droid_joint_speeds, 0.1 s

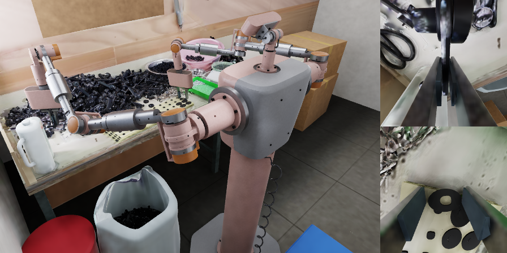R joints -3 104 15 -27 71 101 108, 572 -84 26, -4 -12 -99, -93 -36 8, 43. L joints -158 -65 112 -59 -35 121 27, 602 587 123, 0 1 -100, -53 -85 -1, 6. Camera -487 752 740, 63 -53 -56, -64 -77 0

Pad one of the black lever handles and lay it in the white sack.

[-0.02, -0.03, -0.01, -0.09, -0.02, -0.04, 0.01, 0.53, 0.00, 0.00, 0.00, 0.00, 0.00, 0.00, 0.00, 1.00]
